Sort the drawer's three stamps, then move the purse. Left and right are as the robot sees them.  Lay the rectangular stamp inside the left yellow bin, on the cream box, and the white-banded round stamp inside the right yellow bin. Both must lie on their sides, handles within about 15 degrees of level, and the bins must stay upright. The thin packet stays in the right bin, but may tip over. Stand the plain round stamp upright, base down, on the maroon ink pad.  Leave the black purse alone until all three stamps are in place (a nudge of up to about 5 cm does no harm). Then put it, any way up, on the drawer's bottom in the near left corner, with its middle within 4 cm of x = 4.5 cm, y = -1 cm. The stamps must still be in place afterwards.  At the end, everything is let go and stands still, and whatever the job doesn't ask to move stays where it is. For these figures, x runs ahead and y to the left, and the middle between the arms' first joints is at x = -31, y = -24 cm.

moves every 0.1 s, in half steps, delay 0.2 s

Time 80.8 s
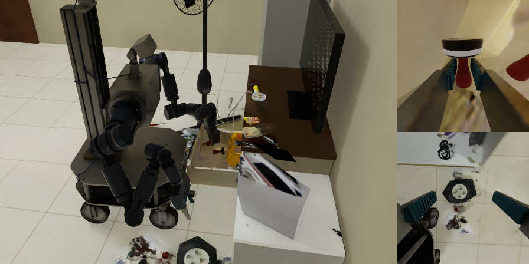C535 R494790519532595496489500401092e438769493 L521820686502597524533522408022e475774711

L532436445480502475490
L541444434474502468490e506498500
L546454424470504463490e498504509
L551470418470504463490
L552482414470502463490
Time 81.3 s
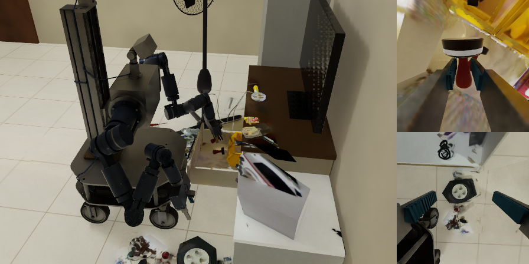C535 R494790519532595496489500401092e438769493 L529805671525597505533496406022e476773709

L546492424474502468490
L540498432477504471490
L528500452486502479490e463518496
L518500470490500488490e464514486
L508500485494500495490
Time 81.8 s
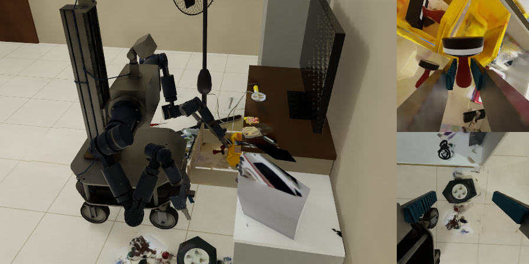C535 R494790519532595496489500401092e438769493 L542801651553583482525464410022e471776713

hold
hold
hold
L506504498
L513504496
L525508495498498501490
